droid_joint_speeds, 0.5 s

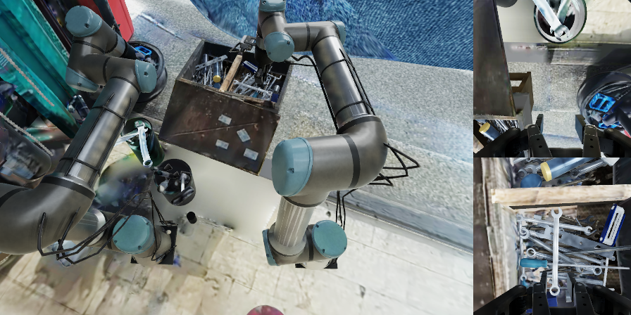R joints 98 -78 78 -91 -90 119, 563 -101 322, 1 0 -100, 93 -37 1, 33. L joints 80 -99 101 -117 -94 8, 539 334 384, 40 -13 -90, 32 95 0, 51. Camera -175 -9 1088, 47 0 -88, 2 -100 1

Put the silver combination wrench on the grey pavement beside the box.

[0.01, 0.01, -0.02, 0.01, -0.01, 0.00, 0.62, 0.00, 0.00, 0.00, 0.00, 0.00, 0.00, 0.42]
